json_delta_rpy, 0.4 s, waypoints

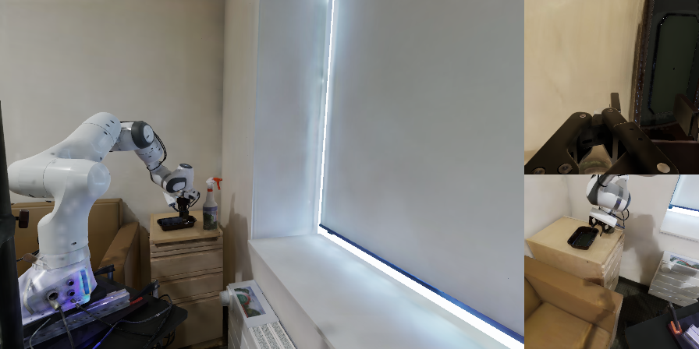R 727 273 68, 20 28 -94, 48 81 34, 56. Camera -369 -813 534, 88 46 -13, 46 -88 3

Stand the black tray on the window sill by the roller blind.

{"arm": {"position": {"x": 0.8, "y": 18.8, "z": -46.7}, "rotation": {"roll": -0.4, "pitch": 1.9, "yaw": -0.1}, "grip": 0.63}}
